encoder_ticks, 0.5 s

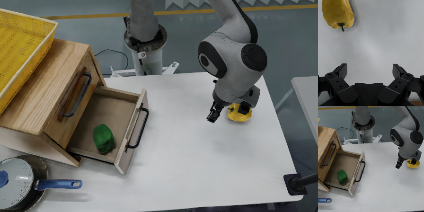R joints -19 30 33 -103 -20 120 -70, 604 108 152, -13 -5 -99, 74 -67 -6, 85. Camera 915 -188 884, -46 13 -88, 30 95 -2
1835,2392,2425,874,1822,3409,1254,85

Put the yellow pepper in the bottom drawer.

1945,2450,2443,893,1768,3508,1326,85
